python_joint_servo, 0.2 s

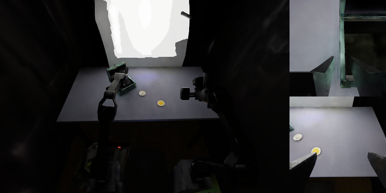R joints 1 71 74 -44 0 0, 356 -245 265, 75 1 -66, 1 -100 0, 86. L joints -9 142 128 -52 -24 -42, 577 233 58, 43 35 -83, 62 -78 0, 27. Camera -129 53 804, 64 -3 -76, -2 -100 2
right.servo_j([0.011, 1.236, 1.286, -0.768, -0.007, -0.001])
right.gripper.move(0.086)
left.servo_j([-0.149, 2.481, 2.238, -0.903, -0.421, -0.730])
left.gripper.move(0.027)

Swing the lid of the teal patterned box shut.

left.servo_j([-0.137, 2.354, 2.109, -0.810, -0.414, -0.648])
left.gripper.move(0.000)
